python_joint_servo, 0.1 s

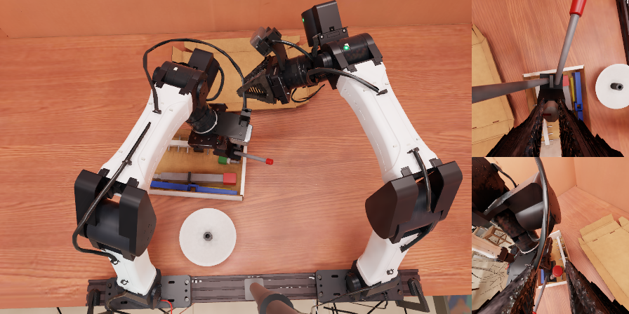R joints 15 112 109 -59 -59 -30, 395 3 286, 3 89 -45, 87 -24 -42, 35. L joints -21 111 97 -76 21 84, 326 60 159, -12 -35 -93, -96 26 3, 20. Camera 38 30 885, 33 0 -95, -3 -100 -1
right.servo_j([0.259, 1.962, 1.907, -1.036, -1.032, -0.518])
right.gripper.move(0.035)
left.servo_j([-0.365, 1.935, 1.699, -1.318, 0.375, 1.458])
left.gripper.move(0.020)

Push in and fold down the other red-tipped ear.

right.servo_j([0.262, 1.974, 1.878, -1.044, -1.040, -0.523])
right.gripper.move(0.036)
left.gripper.move(0.000)
